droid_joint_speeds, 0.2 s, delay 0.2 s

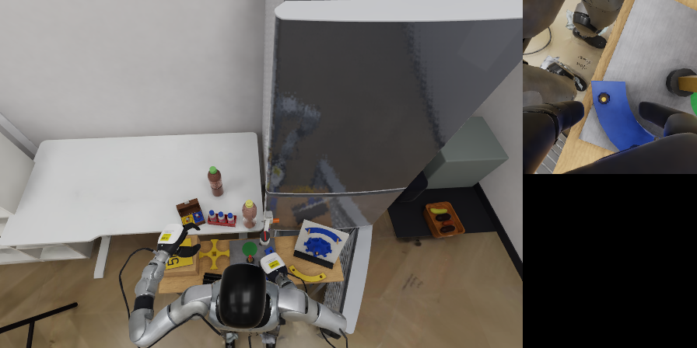R joints 17 -55 59 -31 -63 31 4, 163 -70 -26, -8 24 -97, 87 48 4, 57, tips -18 88 193, -20 158 200, -18 100 111, -38 101 108, -57 105 101. L joints 43 56 20 -12 5 -25 -6, 261 217 145, 28 -70 -66, 96 13 27, 53, tips 10 88 195, 11 157 199, 12 102 112, 31 108 109, 50 113 101. Camera -126 -32 1278, 53 0 -85, 4 -100 2

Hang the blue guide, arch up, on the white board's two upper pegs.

[-0.02, -0.02, -0.01, -0.01, 0.02, -0.02, 0.01, 0.37, 0.000, 0.000, 0.000, 0.000, 0.000, 0.000, 0.000, 0.000, 0.000, 0.000, 0.000, 0.000, 0.000, 0.000, 0.000, 0.00, 0.00, 0.00, 0.00, 0.00, 0.00, 0.00, 0.42, 0.000, 0.000, 0.000, 0.000, 0.000, 0.000, 0.000, 0.000, 0.000, 0.000, 0.000, 0.000, 0.000, 0.000, 0.000]
